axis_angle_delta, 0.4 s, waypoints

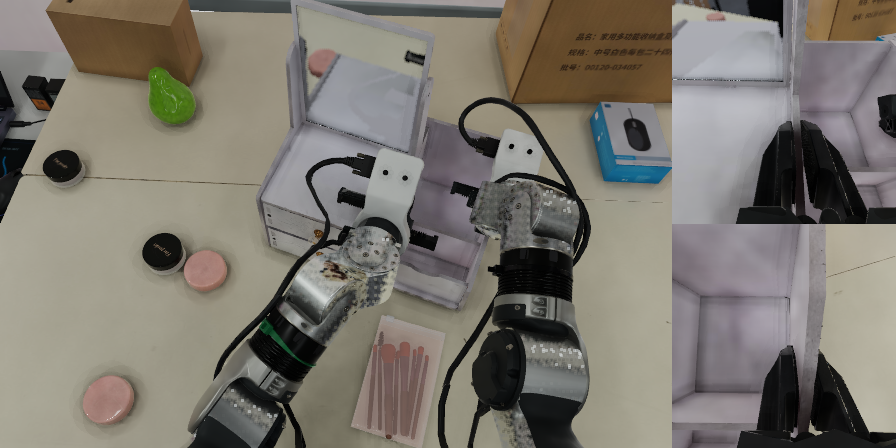R 444 -166 76, 52 -17 -84, -31 -95 0, 5. L 439 -46 125, 87 -28 -41, -31 -95 -1, 5. Camera 64 12 668, 51 3 -86, 6 -100 0

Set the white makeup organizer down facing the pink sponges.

right position: 0.0 0.0 0.6; rotation: 0.57 -0.35 0.74 0.1; gripper: 0.0
left position: 0.0 0.1 0.9; rotation: -0.05 0.98 0.19 0.6; gripper: 0.0
